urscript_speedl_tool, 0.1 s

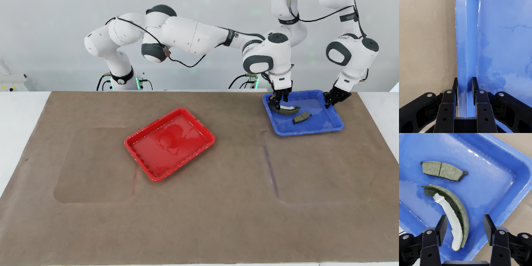R 402 814 759, 33 94 -7, -70 20 -69, 56. L 669 871 809, 0 100 0, -99 0 -13, 21. Camera 897, 2 81 58, 100 -2 0

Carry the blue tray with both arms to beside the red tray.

speedl(in_tool([-0.009, 0.081, -0.012, -0.05, -0.22, 0.90]), a=5) # right
rq_move(80) # right
speedl(in_tool([0.000, 0.000, 0.000, 0.00, 0.00, 0.00]), a=5) # left
rq_move(254) # left
